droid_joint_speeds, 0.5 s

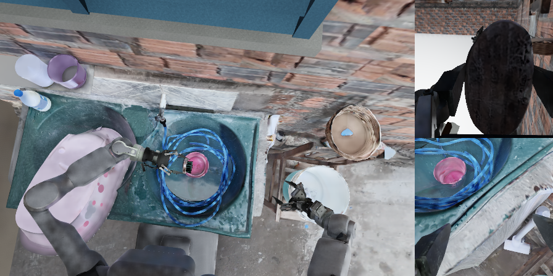R joints -63 -39 -9 84 90 15 -67, 400 -482 165, 35 56 -75, 83 -56 -3, 88. L joints 140 52 -81 -87 84 29 -56, 451 -57 184, -16 -99 -6, 99 -16 -1, 63. Camera 418 -153 1349, 14 1 -99, 12 -99 0

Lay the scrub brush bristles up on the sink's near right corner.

[0.11, 0.09, 0.09, 0.14, 0.14, 0.05, -0.11, 0.00, 0.26, 0.04, -0.26, 0.03, 0.09, 0.04, 0.05, 0.75]
